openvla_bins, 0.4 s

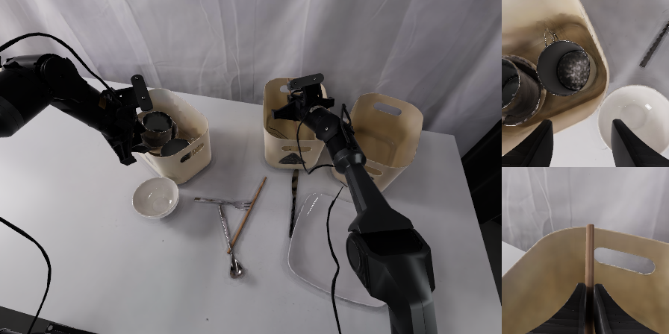R 113 -187 729, -28 -51 81, 95 -25 17, 5. L -232 -61 566, 21 28 94, 37 86 -34, 41. Camera 641, 0 -58 -82

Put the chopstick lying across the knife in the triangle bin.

128 126 126 128 128 128 0 128 128 128 128 128 128 107
